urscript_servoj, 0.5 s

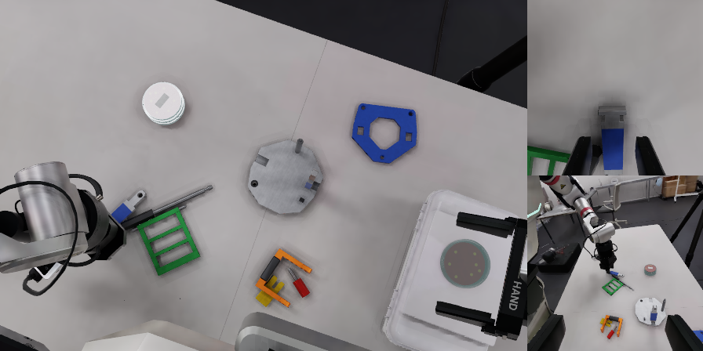R joints -11 -50 -16 -116 58 -88 29, 242 -175 396, -7 94 -33, 99 2 -14, 88. L joints -11 62 -48 -109 -145 -56 63, 147 299 34, 0 0 -100, 43 90 0, 37. Camera 165 19 1067, 15 5 -99, 33 -94 0
servoj([-0.1893, -0.8730, -0.2853, -2.0175, 1.0091, -1.5316, 0.5028]) # right
rq_move(0) # right
servoj([-0.1960, 1.0855, -0.8404, -1.9060, -2.5327, -0.9844, 1.1050]) # left
rq_move(147) # left

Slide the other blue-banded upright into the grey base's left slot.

servoj([-0.2034, 1.0593, -0.8496, -1.8656, -2.5392, -0.9683, 1.1163]) # left
rq_move(150) # left
